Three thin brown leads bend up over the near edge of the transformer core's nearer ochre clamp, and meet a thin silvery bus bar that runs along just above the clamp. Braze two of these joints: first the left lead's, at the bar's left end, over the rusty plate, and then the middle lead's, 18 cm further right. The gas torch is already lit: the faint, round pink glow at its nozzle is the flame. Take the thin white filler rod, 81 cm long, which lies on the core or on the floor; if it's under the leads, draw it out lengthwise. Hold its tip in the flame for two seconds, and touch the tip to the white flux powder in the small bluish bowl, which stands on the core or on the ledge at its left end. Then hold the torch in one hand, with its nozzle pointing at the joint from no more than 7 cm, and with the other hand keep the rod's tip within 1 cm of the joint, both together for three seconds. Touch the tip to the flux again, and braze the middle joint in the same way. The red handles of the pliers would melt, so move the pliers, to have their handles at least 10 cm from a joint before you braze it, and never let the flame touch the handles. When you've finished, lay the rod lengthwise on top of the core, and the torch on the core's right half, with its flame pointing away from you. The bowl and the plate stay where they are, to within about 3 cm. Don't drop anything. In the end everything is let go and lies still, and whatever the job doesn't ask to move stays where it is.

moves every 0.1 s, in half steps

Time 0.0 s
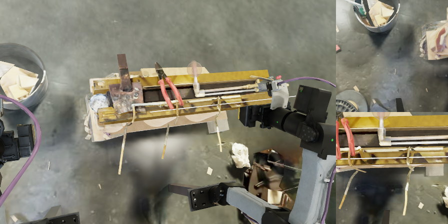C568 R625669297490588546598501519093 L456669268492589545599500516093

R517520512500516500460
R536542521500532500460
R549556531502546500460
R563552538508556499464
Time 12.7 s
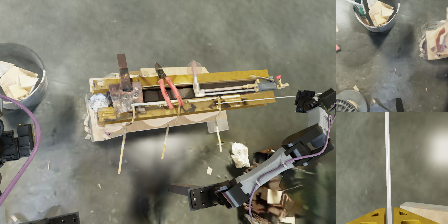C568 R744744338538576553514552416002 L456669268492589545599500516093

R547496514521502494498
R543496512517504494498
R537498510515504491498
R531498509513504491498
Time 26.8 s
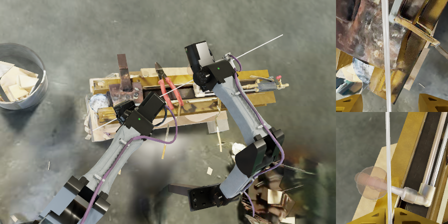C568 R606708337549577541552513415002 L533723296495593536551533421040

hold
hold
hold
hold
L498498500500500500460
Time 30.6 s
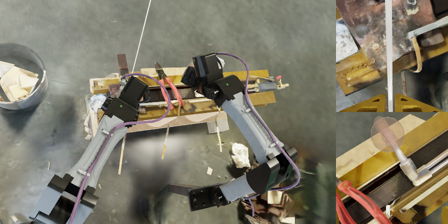C568 R597708328521587545594496465077 L531720298517595526598487483002

R465502493495452506500 L511450529525450464498
R465500493495452506500 L513446535531448465498
R464500495495454506500 L513446537535448465498
R465502493495454506500 L512446541539448468498
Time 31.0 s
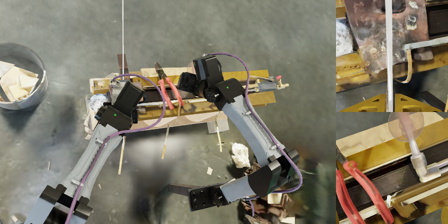C568 R594710326512589543598495483077 L532719298522591535597476502002

R465502493493454505500 L510444545543448470498
R465502491493452505500 L510442545547448472498
R465502491493452505500 L510438545547448472498
R467506489493452505500 L508436547549446472498
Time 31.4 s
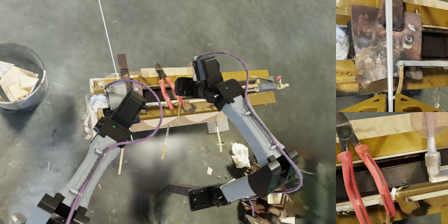C568 R590712324502592539600495507077 L533718300520583552591465521002

R467506489493452505500 L505432549549444472498
R469508489493456507500 L502432546549446472498
R474504494495466508500 L498434540542456478498
R478506494495470506500 L496434538540460478498
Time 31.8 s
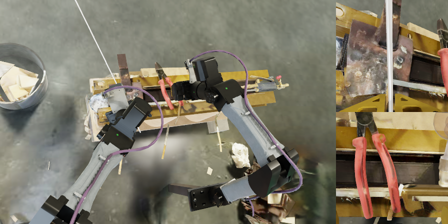C568 R587714322495593535597496524077 L534717303515575564584456532002

R479508492493470505500 L495434534540462480498
R479510492493468505500 L497436530540462480498
R483510492494476503500 L498440526534470483498
R486510495494484503500 L495438528536464479498
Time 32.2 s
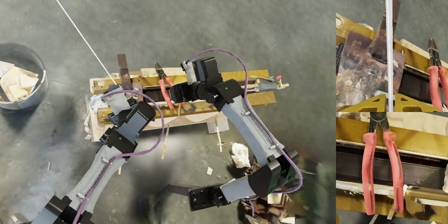C568 R585714322490594533593497536077 L535714305510568573577449538002

R490508497494490503500 L493440528540456478498
R492508497496494504500 L494446524536462481498
R492508497496496504500 L494454518528474485498
R492508497496496504500 L490464517521482490498
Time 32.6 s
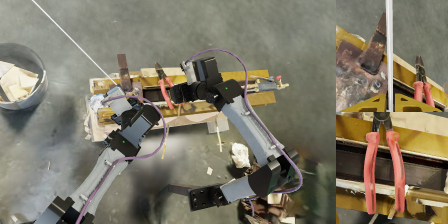C568 R584714321489594532592498538077 L535710307504560580568439542002

R494508499496496504500 L489470513517486494498
R496508500 L491474511515488493498
R498508500 L491474511514488495498
R500508502 L493476507513492495498
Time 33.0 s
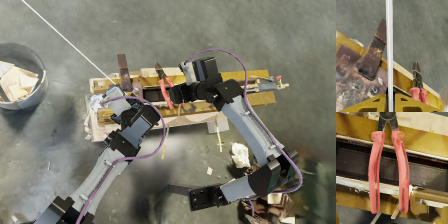C568 R583714321487594531591500540077 L534709308502557582565437542002

R500506502 L495480506510494497498
L500484502506498497498
L502486500
L502488498
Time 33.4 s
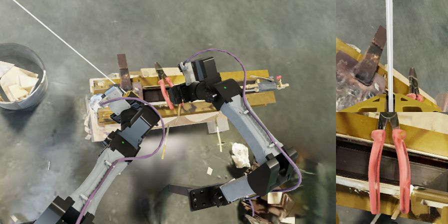C568 R583715321487594530591500541077 L534708309500554584563435542002

L502492498
L502496498
hold
L502504498
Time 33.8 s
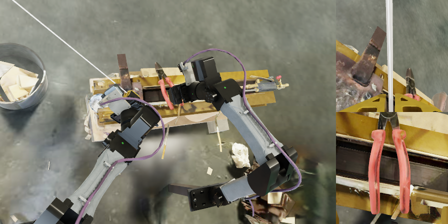C568 R583715321487594530591500541077 L534707309501553585563434541002

L502504498
L502504498
L502504498
L500504498
L500504498
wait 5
R500530500500502500506
R500560500500502500506
R500566500
R500582500
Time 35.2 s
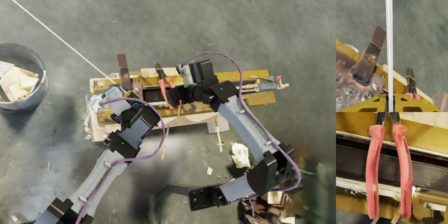C568 R583721320487595529591500541082 L534707309501553585563434541002

R495578506
R495574506506502505500
R495566506506502505500
R493554505506502505500
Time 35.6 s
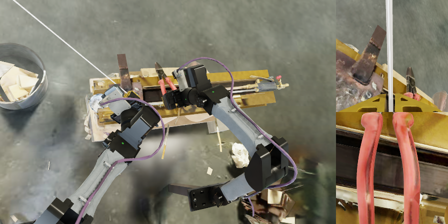C568 R584731320487595529591500541082 L534707309501553585563434541002

R493544509508502505500
R495540506506502503500
R498532502
R498530500
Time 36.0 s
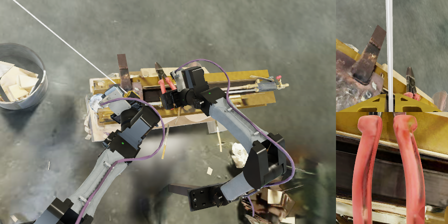C568 R583735321486594531591500541082 L534707309501553585563434541002

R498530498
R501534494
R501538492
R501536492
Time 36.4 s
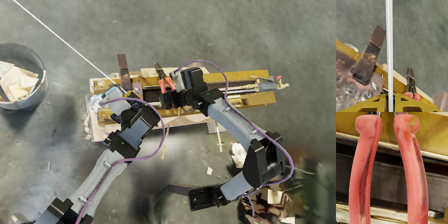C568 R583737322486594531591500541082 L534707309501553585563434541002

R501528494
R501522494
R501518492
R501518492
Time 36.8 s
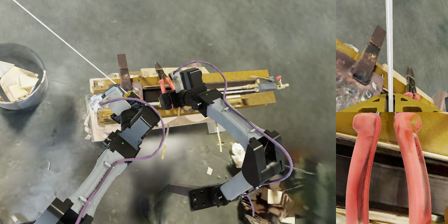C568 R583739321486594532591500540082 L534707309501553585563434541002

R501516492
R498508498
R500504498
R500504496
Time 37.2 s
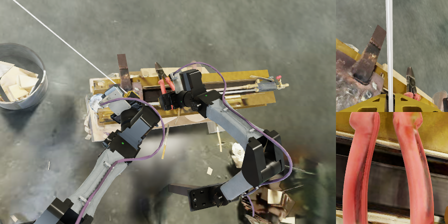C568 R583740321486594532592500540082 L534707309501553585563434541002

R502504496
R503504494
R503504494
R503504494
R505504494
R505504494
R503504494
R503504494
R505502494498500498460
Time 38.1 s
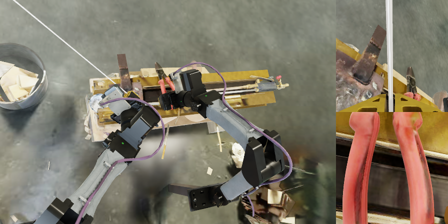C568 R583740321486593533592501539073 L534707309501554584563434541002

R504504496498500498460
R502502496498500498460
R504500498498500498460
R504500498498500498460
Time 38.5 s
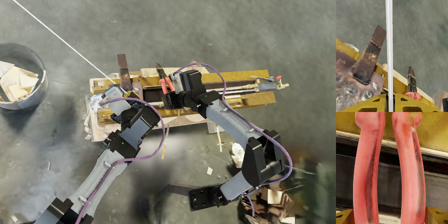C568 R583740321485594532592501539050 L534707309501554584563434541002

R502500500500500498460
R500468500
R502438500
R506412501500502500490
R508390505502504500490
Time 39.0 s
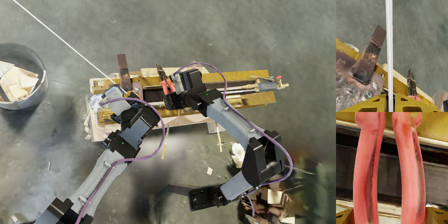C568 R584739319489596527592500539050 L534707309501554584563434541002

R513382511510512505490
R521378516518522506490
R534386521525534508490
R545392534531546509490
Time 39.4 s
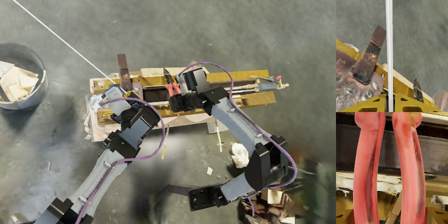C568 R589733315495597522595498531050 L534707309501554584563434541002

R553402539535554511490
R559416534533556509490
R562426528533558507490
R561428530533558507490
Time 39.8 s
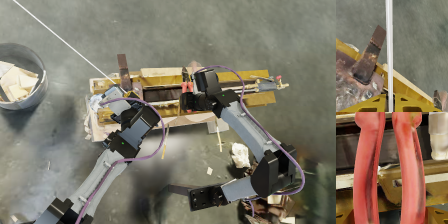C568 R599730315503596527600495507050 L534707309501554584563434541002

R561424532535560507490
R565422534538560506490
R567422534538560504490
R567424532538560504490
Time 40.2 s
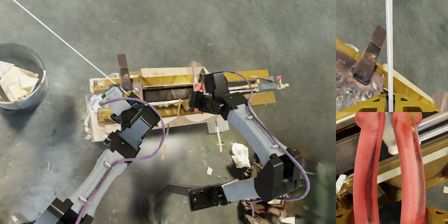C568 R607728315511595529598494483050 L534707309501554584563434541002

R571428533536560501490
R575430531536560501490
R583432534534560499490
R587434536534560497490
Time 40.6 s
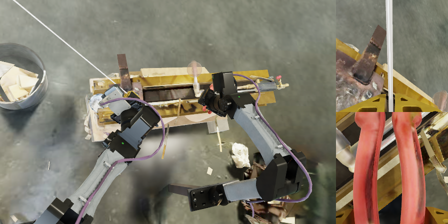C568 R620727315522594528589493454050 L534707309501554584563434541002

R593436541535560495490
R596438547533560493490
R597442553533558491490
R601446560531558489490
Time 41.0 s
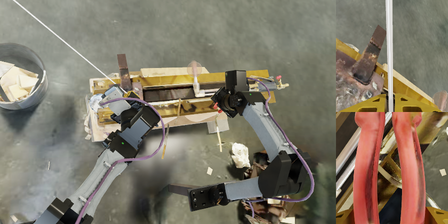C568 R633726316531592524572493431050 L534707309501554584563434541002

R573450555529542489490
R573452553527542488490
R581452554525546486490
R567450554527538488490
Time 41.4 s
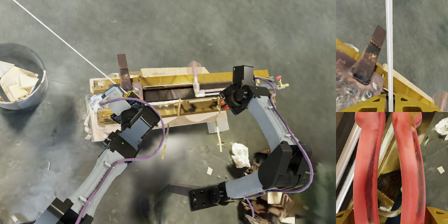C568 R643727319537591518557493418050 L534707309501554584563434541002

R584450550525542486490
R590452547526546484490
R574450547526538484490
R584454548524540484490
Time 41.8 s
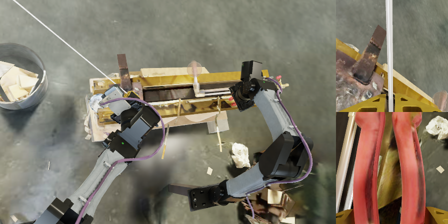C568 R653728322542590512541493409050 L534707309501554584563434541002

R588456548522540484490
R576454549522532484490
R584460546522530482490
R588464546520526482490
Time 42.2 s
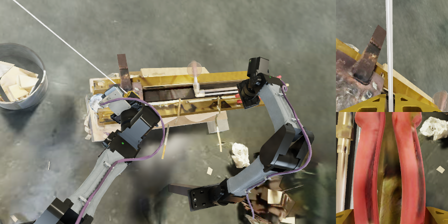C568 R661730325545589507528494404050 L534707309501554584563434541002

R576460547520522484490
R582466550520516484490
R580466550518512484490
R579468556520508484490
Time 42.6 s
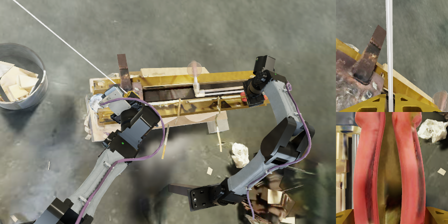C568 R670733328546589503521493402050 L534707309501554584563434541002

R564462550518506484490
R556460547518502484490
R553454551520500484490
R555454553520500484490
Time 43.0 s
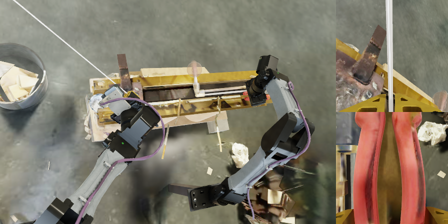C568 R674736329546589502520492402050 L534707309501554584563434541002

R555456551520502484490
R551456551522502484490
R547454551522500484490
R545452550522500484490
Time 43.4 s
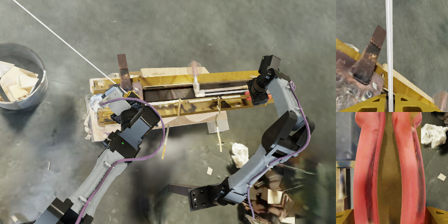C568 R678737330546589501519491402050 L534707309501554584563434541002

R547450553522500484490
R545450552522502484490
R542450548522502484490
R536448546521502486490
